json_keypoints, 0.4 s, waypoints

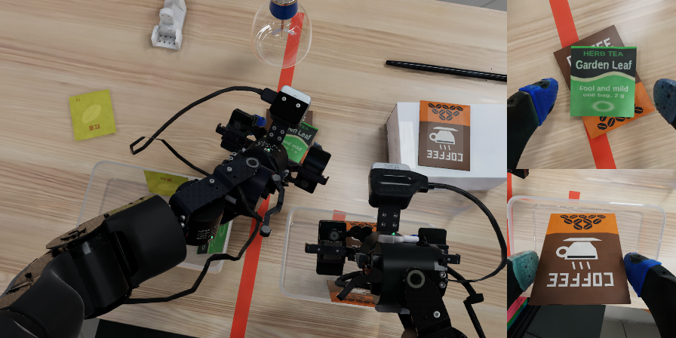R 228 -146 149, 34 4 -94, 10 -99 0, 71. L 387 -22 42, 64 -19 -75, -30 -96 -1, 78. Camera 53 -32 911, 30 6 -95, 18 -98 0
{"right": {"points": [187.5, -150.6, 261.4, 223.5, -100.4, 148.8, 233.1, -191.3, 148.5]}, "left": {"points": [310.9, 1.5, 131.9, 372.8, -68.5, 42.1, 401.8, 25.1, 42.6]}}

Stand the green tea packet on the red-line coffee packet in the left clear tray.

{"right": {"points": [180.4, -152.0, 236.6, 204.9, -106.6, 120.1, 214.0, -192.0, 120.4]}, "left": {"points": [311.2, 1.7, 117.9, 373.3, -68.8, 28.6, 402.3, 25.1, 28.7]}}
